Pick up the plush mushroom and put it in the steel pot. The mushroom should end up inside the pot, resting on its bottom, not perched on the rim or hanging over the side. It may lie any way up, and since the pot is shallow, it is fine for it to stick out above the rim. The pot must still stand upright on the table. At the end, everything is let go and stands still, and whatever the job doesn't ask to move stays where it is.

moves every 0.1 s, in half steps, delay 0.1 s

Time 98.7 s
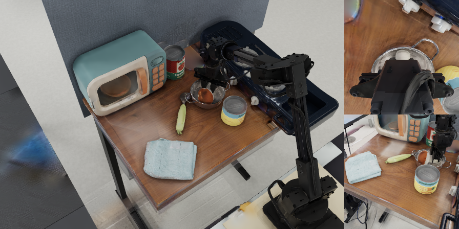C554 R524695412501600501411501545017

hold
R500500500500500500516
R500500500500500500516
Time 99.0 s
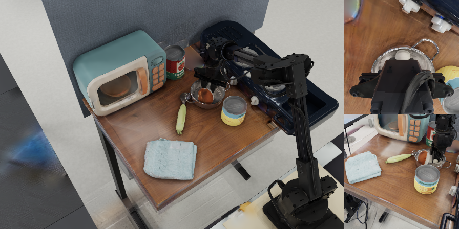C554 R524695412501600501411500545019

R500488500500500500510
R500476500
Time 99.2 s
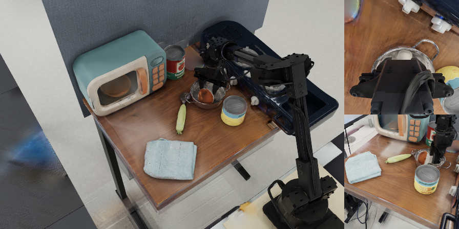C554 R524695412501600501411500545031

R500448500500500500508
R500426500500500500508
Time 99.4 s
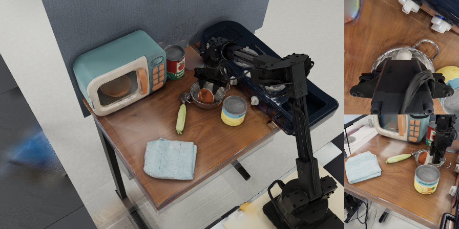C554 R525695411501600499411502545033

R497412503503500501521
R496410506504500501517
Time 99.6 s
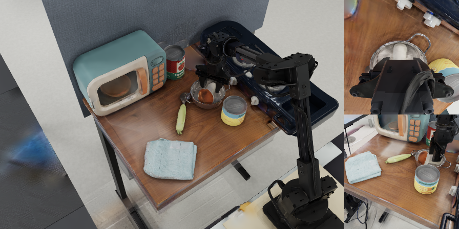C554 R525689410502600497411503545042

R497428503504500501509
R497444503
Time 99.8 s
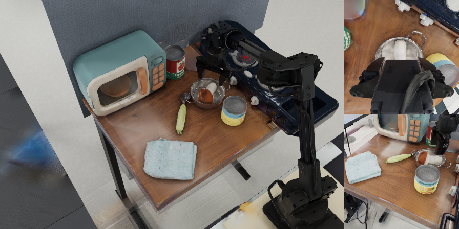C554 R525682411502600498411503545054

R497466503
R496480501
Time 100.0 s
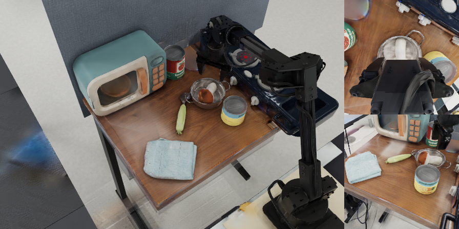C554 R525678411502600498411502545055

R498484501
R500486500
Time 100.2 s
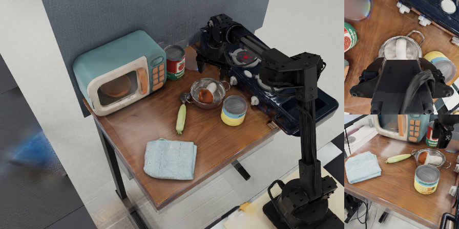C554 R525678411501600499411502545055

R497486499
R497486499
R498488501
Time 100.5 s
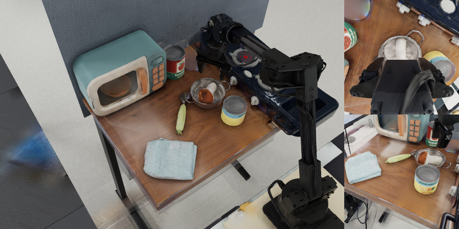C554 R525677411501600499411502545055

R500494500
hold
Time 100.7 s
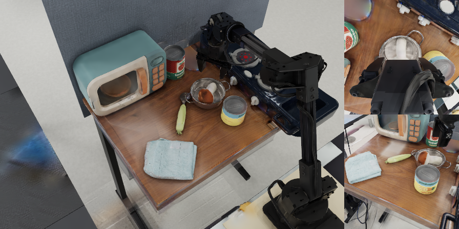C554 R525676411501600499411502545055

hold
hold
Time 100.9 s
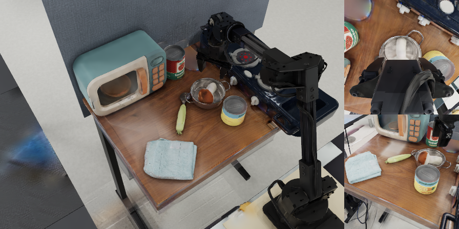C554 R525676411501600499411502545055

hold
hold
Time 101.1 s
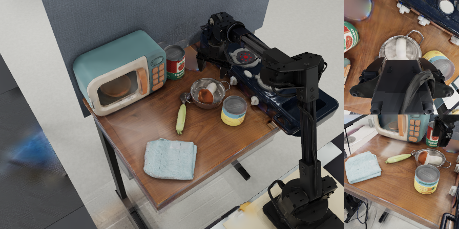C554 R525676411501600499411502545055

hold
hold
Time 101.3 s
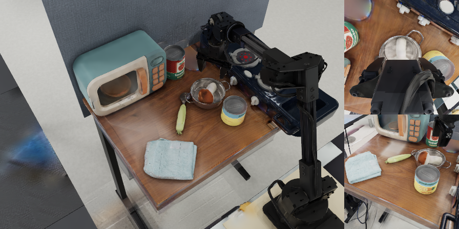C554 R525676411501600499411502545055

hold
hold
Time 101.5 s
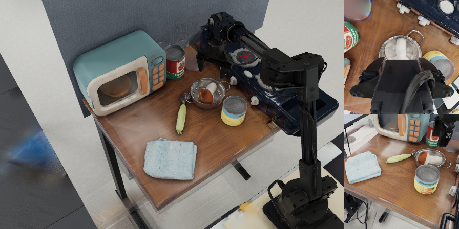C554 R525676411501600499411502545055

hold
hold
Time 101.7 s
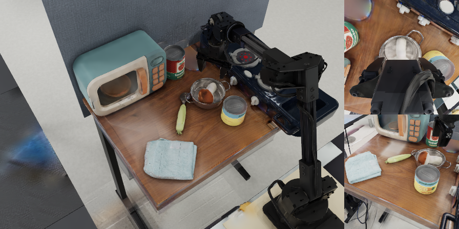C554 R525676411501600499411502545055

hold
hold
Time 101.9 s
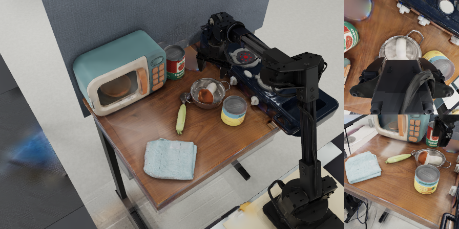C554 R525676411501600499411502545055

done
